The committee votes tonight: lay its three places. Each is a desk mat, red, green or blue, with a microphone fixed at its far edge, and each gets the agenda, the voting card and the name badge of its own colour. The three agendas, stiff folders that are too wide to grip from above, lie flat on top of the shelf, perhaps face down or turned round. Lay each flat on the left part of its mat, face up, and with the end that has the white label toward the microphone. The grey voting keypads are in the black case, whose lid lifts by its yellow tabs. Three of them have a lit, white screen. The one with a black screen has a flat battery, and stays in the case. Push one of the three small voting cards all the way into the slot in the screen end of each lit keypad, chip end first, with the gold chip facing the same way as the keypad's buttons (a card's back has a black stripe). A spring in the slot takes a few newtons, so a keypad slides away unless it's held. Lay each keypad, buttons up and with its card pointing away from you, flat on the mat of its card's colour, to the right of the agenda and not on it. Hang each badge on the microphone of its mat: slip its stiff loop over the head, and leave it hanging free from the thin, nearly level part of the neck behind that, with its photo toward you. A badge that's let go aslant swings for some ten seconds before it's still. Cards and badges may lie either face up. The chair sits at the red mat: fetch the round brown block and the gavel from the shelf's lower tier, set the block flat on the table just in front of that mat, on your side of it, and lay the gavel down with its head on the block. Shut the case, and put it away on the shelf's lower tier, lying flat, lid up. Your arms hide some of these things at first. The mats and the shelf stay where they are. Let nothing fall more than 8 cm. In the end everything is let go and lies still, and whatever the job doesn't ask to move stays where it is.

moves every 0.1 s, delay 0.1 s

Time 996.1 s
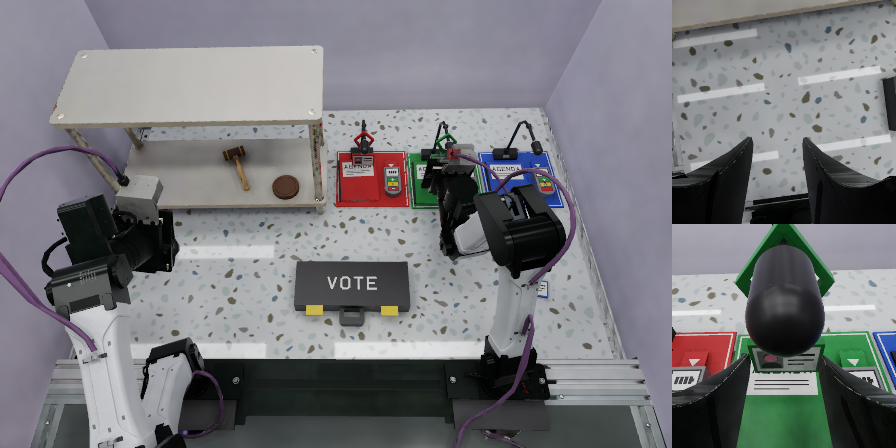C560 R559720418502503600600502498053 L417684345511567574599499486043

R500496501
R500496501
R499497501
R498498501
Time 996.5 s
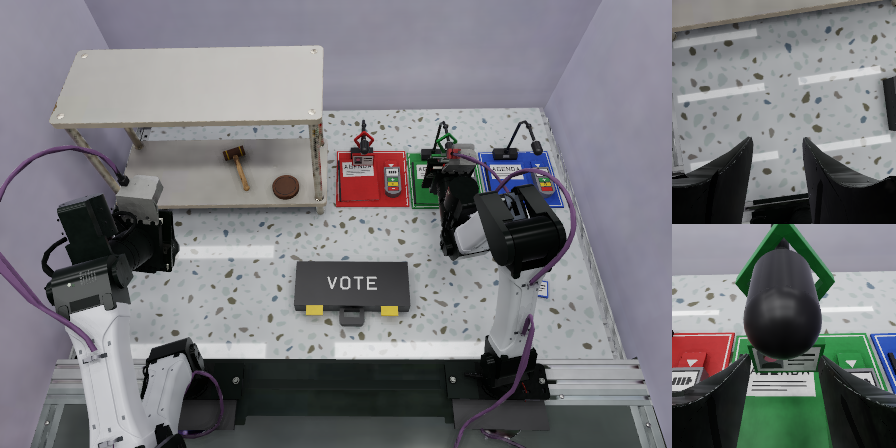C560 R559719419502502600600501498053 L417684345511567574599499486043

R498499501
hold
hold
hold
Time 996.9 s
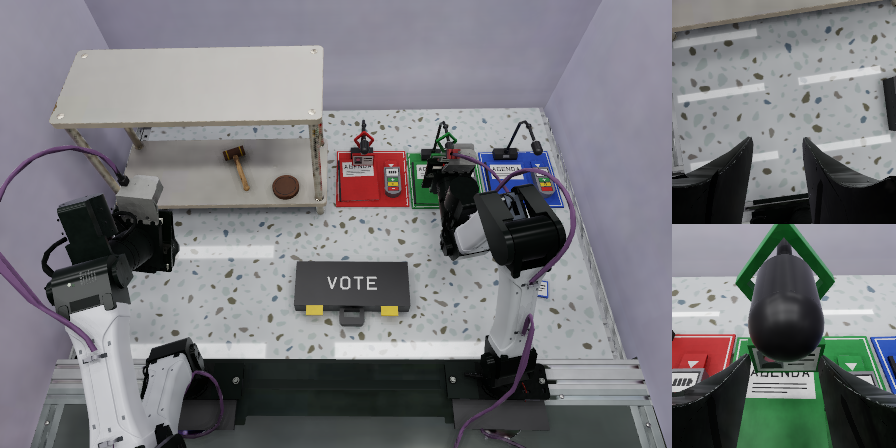C560 R559719419501501600600500499053 L417684345511567574599499486043

hold
hold
R500501499500500501523
R500500500500500501523
R500500499500500500522
